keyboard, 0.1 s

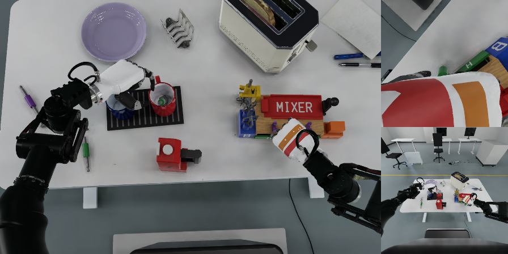R 256 1013 219, 0 100 0, -72 0 69, 41, tips -51 102 197, -57 162 213, -55 106 159, -75 108 152, -96 111 146. L -105 945 341, 75 61 -25, 35 -4 94, 31, tips 34 110 188, 39 174 197, 42 129 142, 58 138 132, 77 146 123. Camera 1075, 0 97 26, 100 0 0

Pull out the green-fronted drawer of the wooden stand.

R> f1 x3 L> x1
